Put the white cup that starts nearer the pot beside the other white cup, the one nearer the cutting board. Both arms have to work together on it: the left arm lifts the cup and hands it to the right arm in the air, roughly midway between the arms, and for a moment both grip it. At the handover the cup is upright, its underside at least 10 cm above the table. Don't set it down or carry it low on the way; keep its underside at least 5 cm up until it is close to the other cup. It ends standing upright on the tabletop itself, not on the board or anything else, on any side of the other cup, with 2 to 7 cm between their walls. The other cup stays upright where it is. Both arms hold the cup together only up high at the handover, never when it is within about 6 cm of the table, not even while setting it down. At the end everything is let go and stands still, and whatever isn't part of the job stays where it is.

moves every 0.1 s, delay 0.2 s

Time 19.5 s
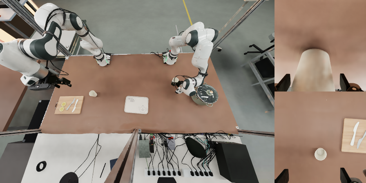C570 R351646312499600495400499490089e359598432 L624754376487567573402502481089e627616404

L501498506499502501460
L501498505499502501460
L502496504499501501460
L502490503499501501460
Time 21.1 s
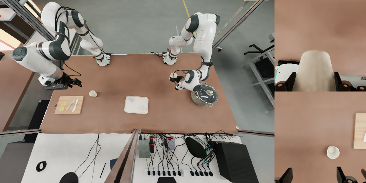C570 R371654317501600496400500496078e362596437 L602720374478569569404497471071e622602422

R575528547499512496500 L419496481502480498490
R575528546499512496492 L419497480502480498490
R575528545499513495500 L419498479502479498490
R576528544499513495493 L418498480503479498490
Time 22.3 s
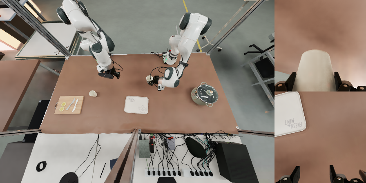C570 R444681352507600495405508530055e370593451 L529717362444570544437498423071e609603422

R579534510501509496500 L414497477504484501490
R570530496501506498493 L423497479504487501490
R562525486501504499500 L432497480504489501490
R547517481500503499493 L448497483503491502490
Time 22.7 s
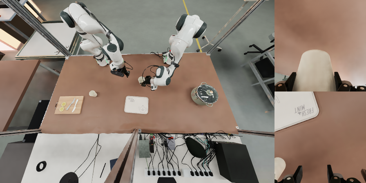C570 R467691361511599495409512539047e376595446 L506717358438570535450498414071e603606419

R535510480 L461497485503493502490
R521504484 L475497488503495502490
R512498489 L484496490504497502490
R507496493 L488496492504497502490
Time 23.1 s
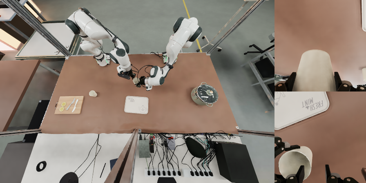C570 R479698359512599496410512541040e382600436 L492717355436570531456498410071e598610417

R505495495 L489496493503497502490
R504496496 L489496494503498502490
R504496496 L489496494503498502490
R504497497 L490496495503498501490
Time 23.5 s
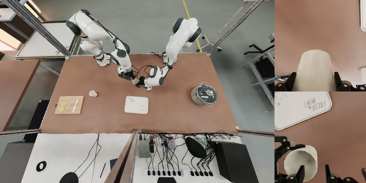C570 R481698357512599496410513542040e383601434 L491717355435570530457498410071e597610416

R503499498 L493498497503499501490
L496499499
hold
hold
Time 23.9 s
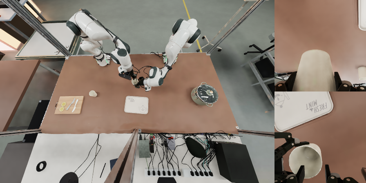C570 R482697356512599494410513542040e384601434 L489716353434569530459500409071e597612415

L502498501
R499499501 L502498501
R498499501 L502498501
R499499501 L501499502
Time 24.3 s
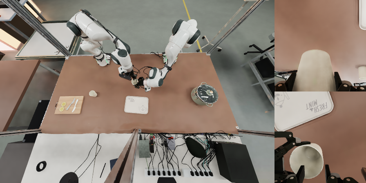C570 R482698356512599494410513542040e384601433 L488716353433568531458501409071e597612414

L501499502
L501499501
L502499501
L502499501
L502499501
L502499501
L502499501
L502500501
L502500501
L502501501
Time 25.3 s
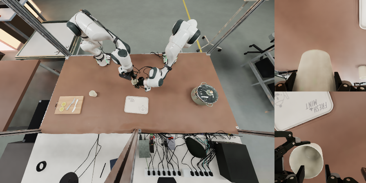C570 R482698356512599495410513542040e384601433 L488716353433568531458501409071e597612414

L502501501
L502501501
R497506500 L502501501
R495513501 L502501501
R493527501500500499500 L502501501
R492539500500500498500
R495541498500500497500
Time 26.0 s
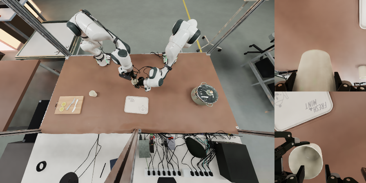C570 R482698357511599495410512542040e384601433 L488716353433568531458501409071e597612414

R498538498499499496500
R500528497499499497500
R501519497499499497500
R501511497499499498495
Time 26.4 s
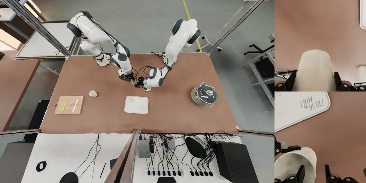C570 R480708357512599496411513543040e384602431 L489716353434568531458501409071e597612414

R501507497498499498495
R500505497498499498460
R500505497498498498464
R500505497499498498465
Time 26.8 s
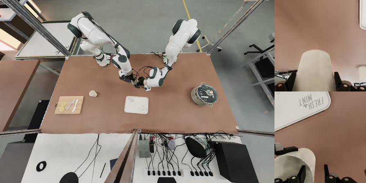C570 R480711357513599496411513543036e385603430 L489716353434568531458501409071e597612414

R499505497499498498479
R497506498499499499493
R497505499500500499493
R496505499500500500493
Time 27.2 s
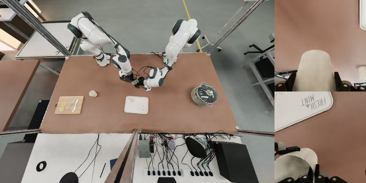C570 R481711357514599495410515542007e385603430 L489716353434568531458501409071e597612414

R495504500 L498499501
R495503500 L497498501
R495503500 L497498501
R495503500 L497498501
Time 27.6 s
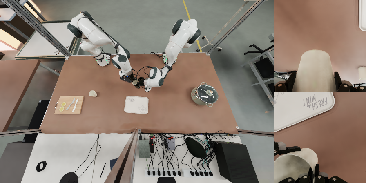C570 R482711356515599494410516541007e385603430 L489716353434568531459501409071e597612414

R495503500 L498498501500500501518
R495503500 L498498501500500501518
R489503499 L501494499500500501518
R484503498 L505491497500500501514
R472499495 L518481491
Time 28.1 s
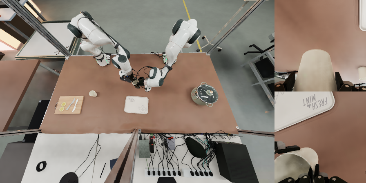C570 R481712356514599495410515541006e385603430 L489716353434568531458501409081e597612415

R459496494 L529473487
R438494491500503499494 L541463484
R425491491500505499494 L549458480
R419487494500507498494 L549463480
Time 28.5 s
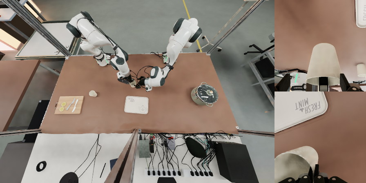C570 R472716354513599495410513541005e383602431 L492710351433567531458500409089e599610416

R419486497499507498494 L544470482
R421486499499508498494 L532482488
R422488499499508499494 L523492491
R424490498499508499494 L514501495
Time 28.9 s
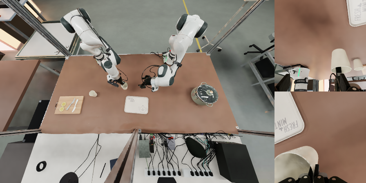C570 R447717348511599495413512547005e375598436 L504696346432567531458499409089e605605420

R425492497499508498494 L509506496
R426495495499508498494 L507508497
R426496494498508498494 L507508496
R427499493498508498494 L507508496
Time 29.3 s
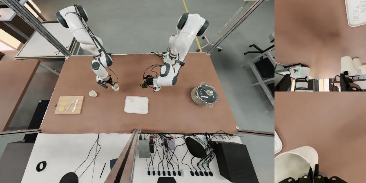C570 R420718345509599495417511555005e369595443 L507693345432567531458499409089e606604421

R429500493498508498494 L507508496
R434502493499507498494 L506507496
R438503492499506497494 L504506497
R450502492498504497494 L502505498
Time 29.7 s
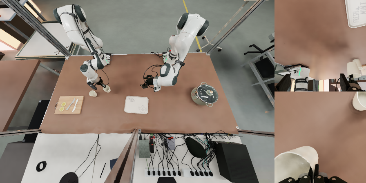C570 R394722342507600494422510561005e365594445 L508694345433568531458500409089e606604421

R461502491498503497494 L500504499
R477501492498502497494 L499502500
R489500493499501497494
R500499493
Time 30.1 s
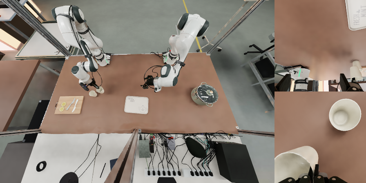C570 R374725341507600493425510565005e362594444 L509695344433568531459501409089e606604421

R506497493 L499498499
R509497492 L499498499
R509496492 L499498499
R509496492 L499498499
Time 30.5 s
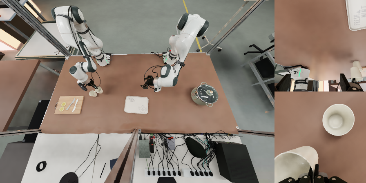C570 R371726341507600493425510565005e361594444 L509696344433568531459501409089e606604421

R509496492 L499498499
R509496493 L499499499
R507496494
R506497495
R504498496
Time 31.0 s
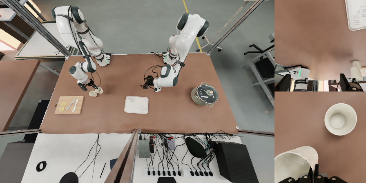C570 R372725340509599492425512566005e361594444 L509695344433568531459501409089e606604421

R502500498
hold
hold
hold
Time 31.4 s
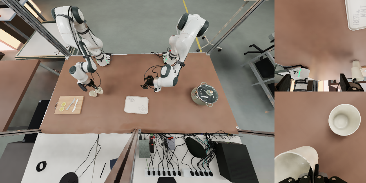C570 R373724339510599492425513565005e361594443 L509695344433568531459501409089e606604421

hold
hold
hold
hold
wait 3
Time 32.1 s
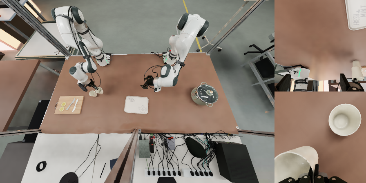C570 R373725339510599492425513565005e361594443 L509695344433568531459501409089e606604421

hold
R498505500
R496511499
R493525498
R491538496
R490547495
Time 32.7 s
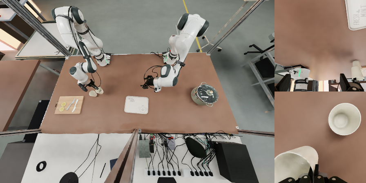C570 R373725339510599493425512565005e361594442 L509695344433568531459501409089e606604421

R490553495
R492548497
R494541498
R495529498
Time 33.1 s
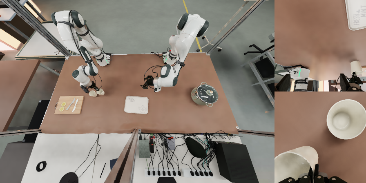C570 R372737338510599494425512565005e361597434 L509696344433568531459501409089e606604421

R496520497
R497512497497500501494
R497508497497499501494
R498506497
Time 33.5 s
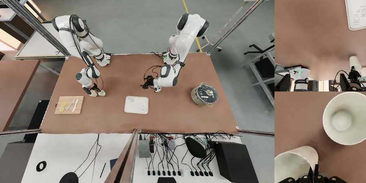C570 R371746339510599494425511566005e362600427 L509696344433568531458501409089e606604421

R498506497
R498506498
R498505498
R498505498498500500526
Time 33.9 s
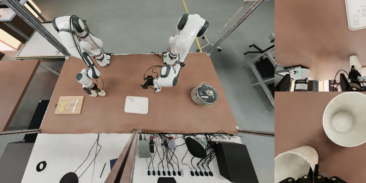C570 R371747338510599494425511565005e362600426 L509695344433568531458500409089e606604421

R499504498498500500526
R498497498497500500526
R497490499498500500516
R496472503
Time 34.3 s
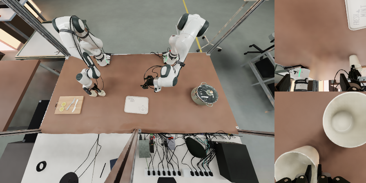C570 R371748338510599493425512565021e362600426 L509695344433568531458500409089e606604421

R494454505
R493441508
R492434512
R491444513500500501540
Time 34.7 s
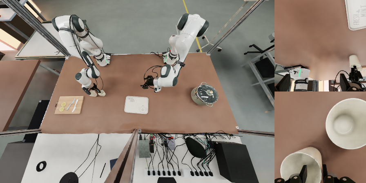C570 R371743336510599492425513565031e362599429 L509696344433568531458500409089e606604421

R491458514501500502540
R491476514501500503540
R491489513502500503540
R490496513502500503534
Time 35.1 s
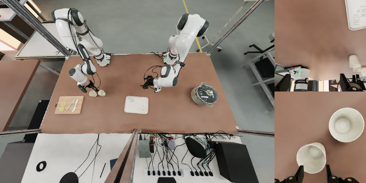C570 R371728336512599490425516565049e361595439 L509696344433568531458500409089e606604421

R490498513502501504522
R490498512502501504510
R491498512502501503500
R493497510
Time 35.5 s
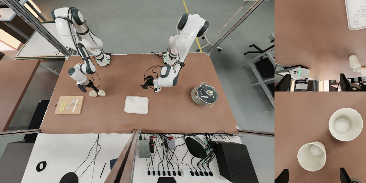C570 R370727337512599491425515564089e361595441 L509696344433568531458500409089e606604421

R495495508
R497495505
R499496503
R500498501
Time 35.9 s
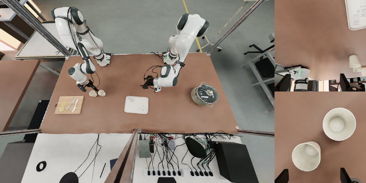C570 R368727339510599492425512565089e361594442 L509696344433568531458500409089e606604421

hold
hold
R501502499
R501502498
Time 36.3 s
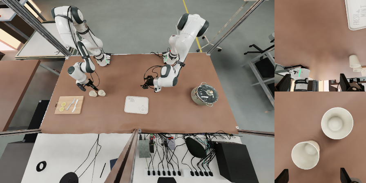C570 R368726340510599492425512565089e360594444 L509696344433568531458500409089e606604421

R501502498
R501502498
R501502498
R501502498
R501502498
R501502498
R501502498
R501502498
R501502498
R501502498
R501501498
R501501498
R501500497
R501499497
R501499497
R501499497
R501500498
hold
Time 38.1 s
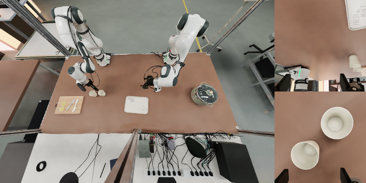C570 R368726340510599492425512565089e360594443 L509696344433568531458500409089e606604421

hold
hold
hold
hold
